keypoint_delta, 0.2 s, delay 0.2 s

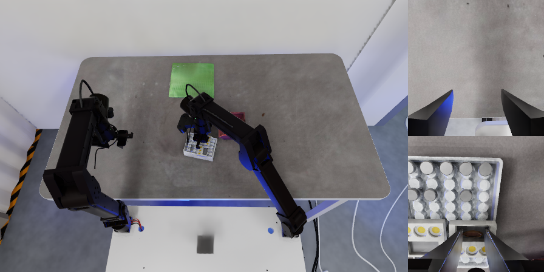R -21 927 508, 2 100 0, 24 0 97, 24. L -348 819 419, 0 100 0, 100 0 -2, 51. Camera 968, -2 87 49, 100 2 0

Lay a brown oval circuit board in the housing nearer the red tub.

R504482502496499492500499506 L500500500496500500505500500
